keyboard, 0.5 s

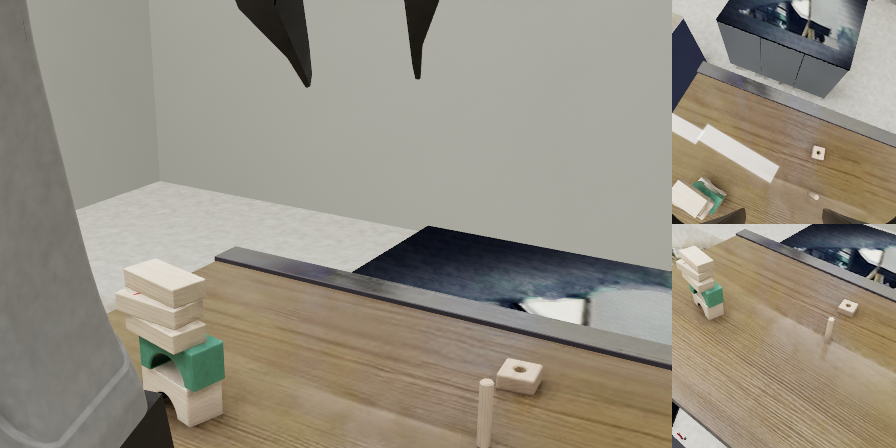R 14 90 570, 21 78 59, 97 -11 -21, 66. Camera 337, 0 32 95, 100 0 0

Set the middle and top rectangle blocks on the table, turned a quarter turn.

> a40 f21 w6 k11 q16 l2
